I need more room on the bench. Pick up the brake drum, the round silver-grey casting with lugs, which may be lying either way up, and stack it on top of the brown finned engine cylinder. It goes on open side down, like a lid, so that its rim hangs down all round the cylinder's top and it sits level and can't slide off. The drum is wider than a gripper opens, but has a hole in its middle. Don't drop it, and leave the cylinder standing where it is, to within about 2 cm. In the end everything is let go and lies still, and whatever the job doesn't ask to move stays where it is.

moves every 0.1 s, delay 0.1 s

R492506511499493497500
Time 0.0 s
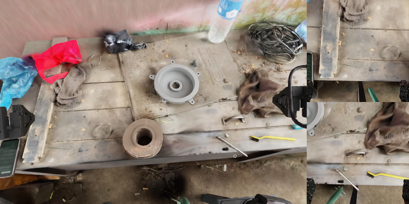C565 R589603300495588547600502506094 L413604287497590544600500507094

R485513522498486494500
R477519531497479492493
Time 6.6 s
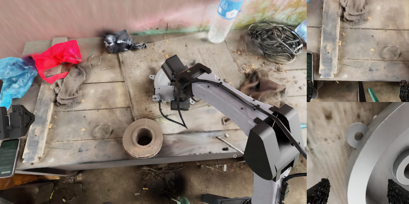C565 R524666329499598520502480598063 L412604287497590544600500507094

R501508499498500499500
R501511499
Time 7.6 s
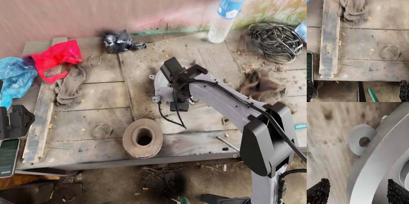C565 R524670329501598518501482598063 L412604287497590544600500507094

hold
R501501499
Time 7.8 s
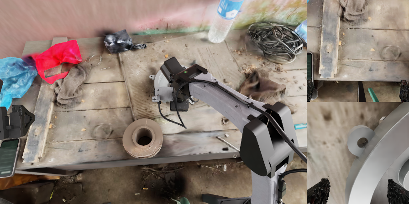C565 R524670329501598518501482598063 L412604287497590544600500507094

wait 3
R501500499500500499460
R501500499500500499460
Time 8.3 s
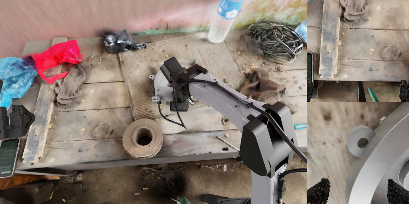C565 R524670329501598518501482598043 L412604287497590544600500507094

R501500499500500499460
R501501499500500500476
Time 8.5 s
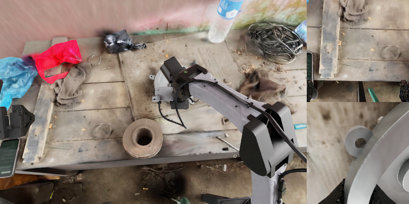C565 R525669330501598518501482598015 L412604287497590544600500507094

R500501497499500500487
R500501497499500500487
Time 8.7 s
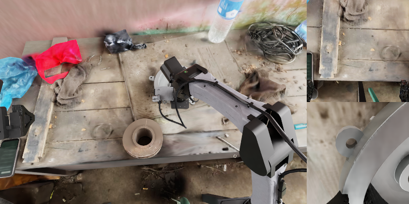C565 R525669330502598518501482598015 L412604287497590544600500507094

R500501497499500500487
R500501497
R500501497
R500501497
R500501497
R500501497
R500501498
R500501498
R500501498
R500501498
R500501498
R500501498
R500501498
R500501498
R501486497502500502490 L504502509503502499500
R502471495505500503490 L509503519506505497500
R502457494508500505490 L512505528508507496500
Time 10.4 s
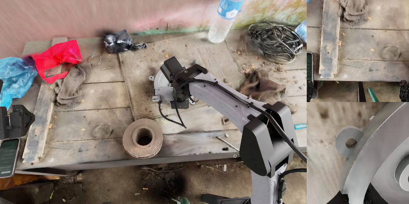C565 R525669330501598518501482598015 L412604288497589545600500507094

R502455496508500505490 L512501526508506496500
R500442501512500506490 L514500528510508496500
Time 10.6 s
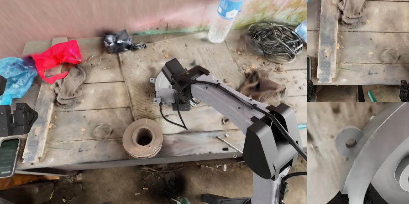C565 R527669325502599514501486599015 L414605291499588547600498504094

R497429508517500508490 L516501530511508495500
R496417512522500510490 L519502532511510494500
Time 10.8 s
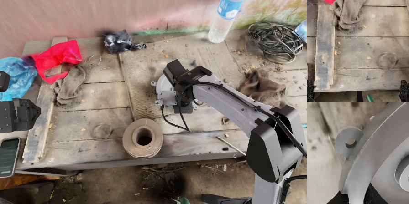C565 R528667321502599510500490600015 L415606295502586550600497502094

R494420519524501510490 L515499526510508495500
R491428528526501510490 L511496519508506497500
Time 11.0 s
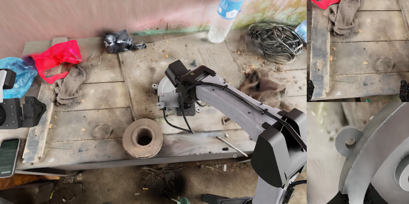C565 R529664319502600509500491600015 L416607297504585553600495499094

R490437531525501509490 L508496514506505498500
R480435532518502505490 L515498521508508496500
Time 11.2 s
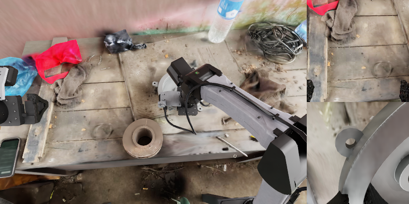C565 R529660318500599511500489599015 L417607299506583555600494498094

R480437532518502505490 L514500518507507496500
R480440535520502506490 L512501515506506497500
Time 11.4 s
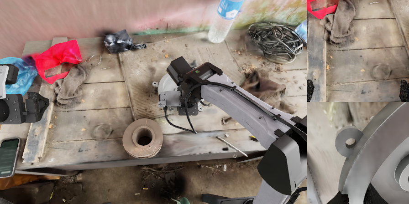C565 R527655318501600509500491600015 L419607301508582557600493495094

R476444534515503504490 L515500521508508496500
R480450530511504502490 L515499522509509496500
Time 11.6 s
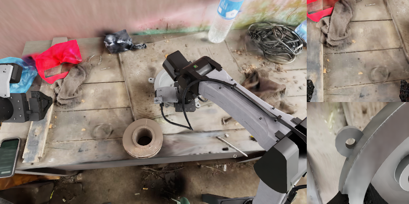C565 R525653318500599510499490599015 L419608302509581558600493494094

R472451536512509508490 L523500528512512495500
R468455534512514514490 L528500533514514494500
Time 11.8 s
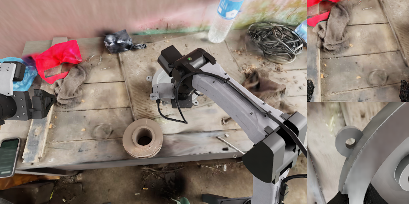C565 R521650321501600508501492600015 L421609306513579560599491490094

R470458532513519519490 L533499536516516493500
R471461532514521522490 L534496537518517493500
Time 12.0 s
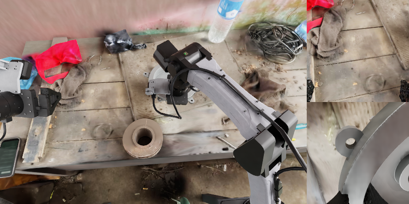C565 R518648322498600506506495600015 L424610309517576562598489485094

R472460533515522525490 L535494534519518493500
R470458538517522527490 L537492532520518493500
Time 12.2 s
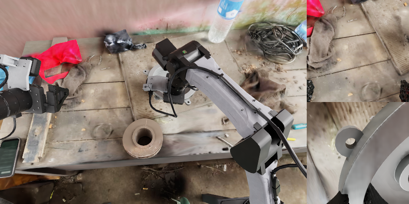C565 R515648321492600502518499598015 L429612314526571566596487476094

R468455542519522529490 L538491529520518493500
R468450545520521531490 L538491526520519493500
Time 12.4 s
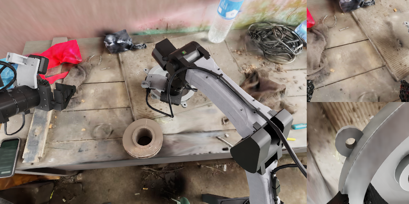C565 R511650321486599501528503596015 L434612318532565569594486469094

R474445544522516526490 L528490520516514494500
R480439543524511522490 L518488514512510496500
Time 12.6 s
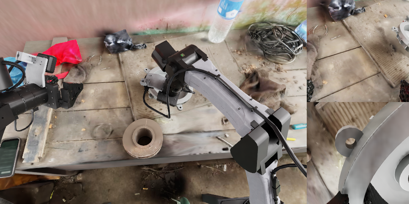C565 R509653322480598500536508593015 L438613321539560570591486462094

R485436541526507518490 L511487509509507498500
R487436539526505515490 L509490506507506498500
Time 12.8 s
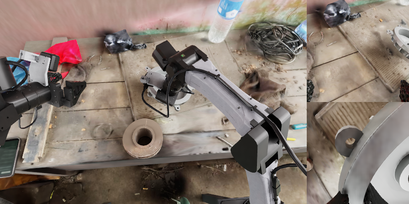C565 R508653323477597501539509592015 L439612322540557571591486460094

R489436537526504514490 L508493504506505499500
R490435537526503514490 L507494504505504499500
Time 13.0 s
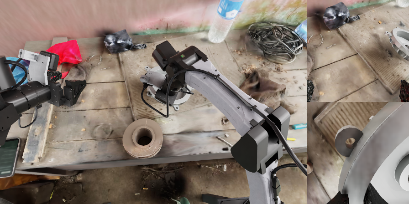C565 R507653323477597501540509591015 L440611322541556572590487459094

R490436536526502513490 L506496503503503499500
R484436535523506519490 L514499504506507498500
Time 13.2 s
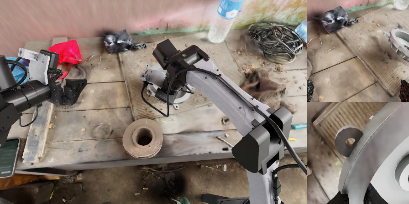C565 R507651325475597504541507591015 L440610323543554573589487457094

R477441532519510523490 L522502506508511497500
R472450529514512527490 L528503506511513496500
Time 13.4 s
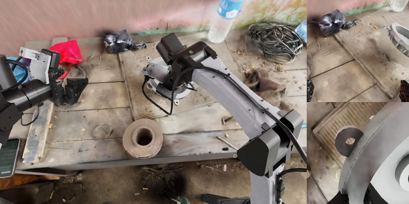C565 R507644328470595511544503590015 L442610323546552572588488454094

R469461525509513529490 L530500506513514495500
R469467521505512530490 L531496504515515495500
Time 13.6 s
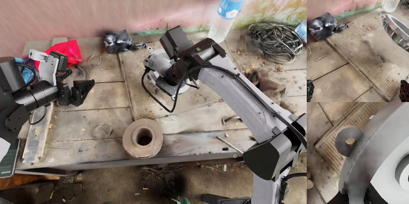C565 R505638330462591517551505586015 L447612324552548571584488447094

R469467520503511531490 L531493503516515495500
R468459520504510533490 L530493500516515495500
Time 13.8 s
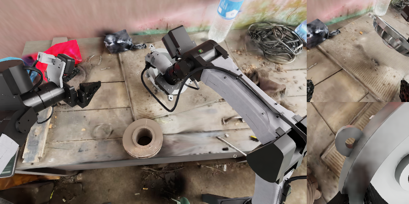C565 R503638331455588517557513581015 L452613325558542569579489440094

R468450520506509535490 L529494497515515495500
R468441518507507536490 L528494493515515495500
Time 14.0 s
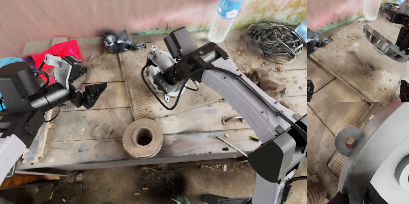C565 R501639331448584516562523575015 L457613324565536567574492433094

R468436517507505537490 L528494491515515495500
R469433514507503538490 L528495488516516495500
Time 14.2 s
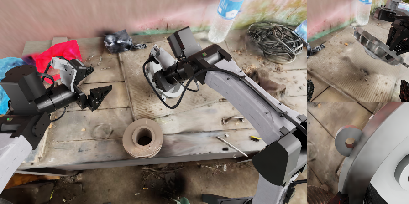C565 R499636332441578517564533569015 L461614323571530564568494427094

R470433511506502538490 L527495486516516495500
R473432506505500538490 L525496483515516495500
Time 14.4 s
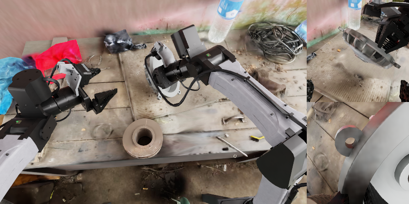C565 R497631333431570519563546562015 L467614321578523558560499420094

R475430503505498538490 L524496481515515496500
R478426498505495539490 L523496478515515496500
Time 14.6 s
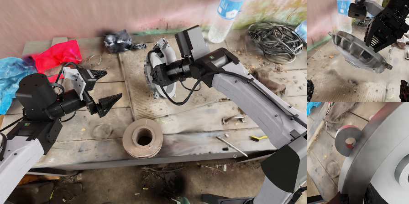C565 R496629333426564518562555557015 L470615319582519554555502416094

R480422494505493539490 L522497476515515496500
R482429496509492532490 L514497484511510497500
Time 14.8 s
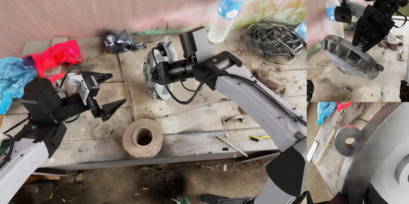C565 R494625332418554517555568548015 L475615314588512547546508412094

R484427490510489532490 L507496492507506498500
R487425484509487533490 L502495499504502499500
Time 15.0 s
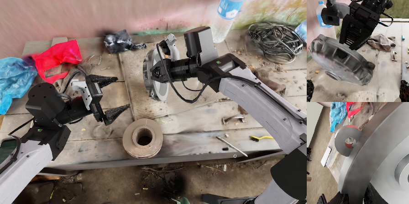C565 R494622332414549516551574545015 L477615312590510543542511410094

R492426476507485533490 L500498500
R494427473506483531490
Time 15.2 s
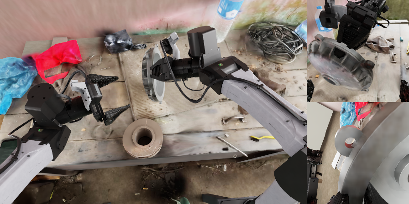C565 R494618331410541514543580541015 L477613312590508542541514410094

R495430473509483528490 L499502502
R496435473511483525490 L499502502
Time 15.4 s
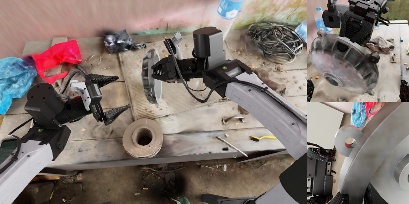C565 R494613328405531510532588535015 L477613312590507542541515410094

R498441474513483522490 L499502502
R499447475514484519490 L499502502
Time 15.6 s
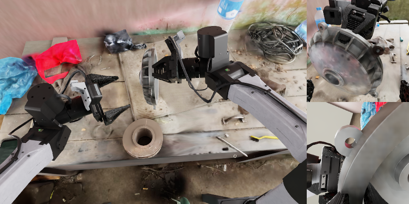C565 R494610326403525507526591532015 L477613312590507542541514410094

R499452477515485517490 L499502502
R500456477515486515490 L499501502
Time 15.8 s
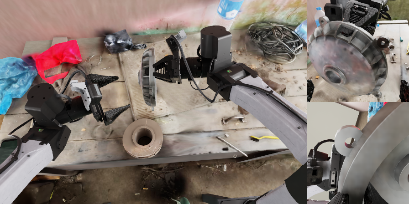C565 R494607324402521504521593531015 L477613312590507542541514410094

R501458477515486514490
R501459477515487513490
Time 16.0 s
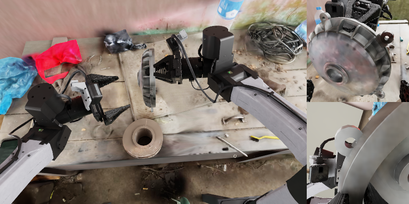C565 R495606323402518502518594530015 L477614312590508542541514410094

R502460477515487513490
R501462480516488512490
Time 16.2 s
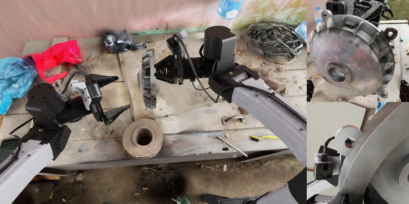C565 R495605322401517500516594529015 L477614312590508542541514410094

R500465482517489511490
R500468484517490510490
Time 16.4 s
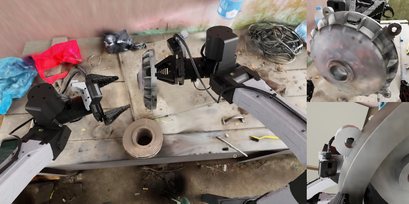C565 R495604321401515499514595528015 L477614312590508542541514410094

R500470485517491509490
R500470486517491509490
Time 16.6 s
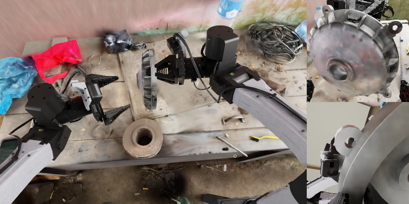C565 R495603321401514498513595528015 L477614312590508542541514410094

R500471486517491509490
R500472487517492508490
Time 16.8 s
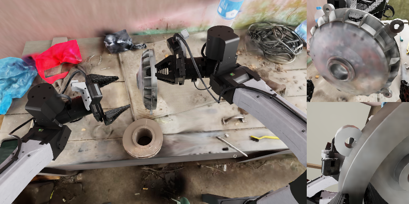C565 R495602320401513496511595530015 L477614312590508542541514410094

R499475490515494507490
R499481495513496506490
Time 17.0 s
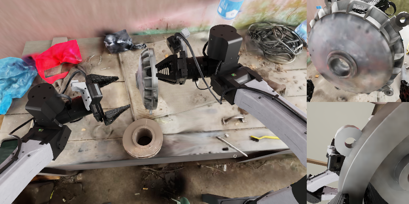C565 R495600318401510494508594533015 L477614312590508542541514410094

R498488499511498504490
R498495503508500503490
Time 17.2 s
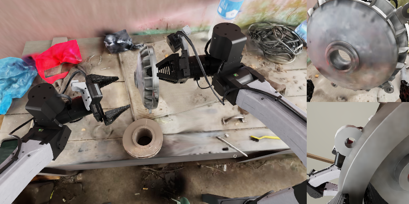C565 R496597317401508491504593537015 L477614312590508542541513410094

R498499504505501502490
R499500505503502501490
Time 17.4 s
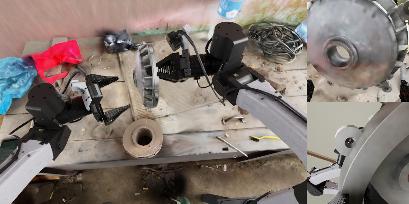C565 R496596317401506490502591541015 L477614312590508542541513410094

R499502504
R499502504
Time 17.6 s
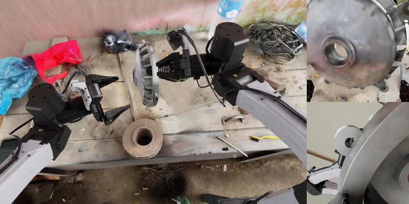C565 R495595317401506491501590543015 L477614312590508542541513410094

R499503504
R499503504
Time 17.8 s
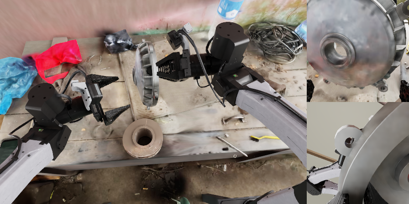C565 R495595317401505491501590543015 L477614312590508542541513410094

R499503504
R499503504
R499503504
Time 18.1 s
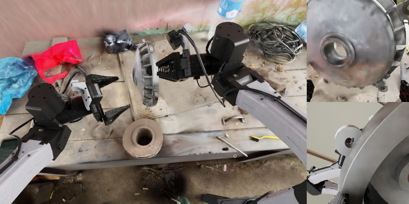C565 R495595317401506491501590543015 L477614312590508542541513410094

R499503503
R499503502
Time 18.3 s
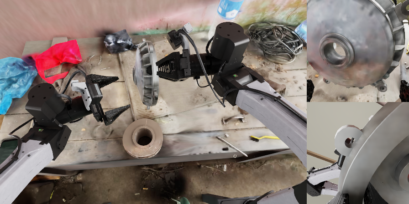C565 R495595317401506492501590543015 L477614312590508542541513410094

R499503502
R500503501
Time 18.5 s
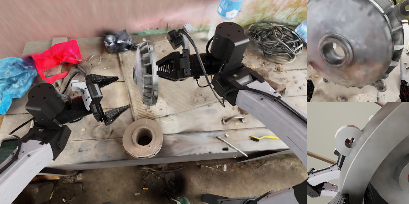C565 R495595318400506492502590543015 L477614312590508542541513410094

R500503501
R500502500
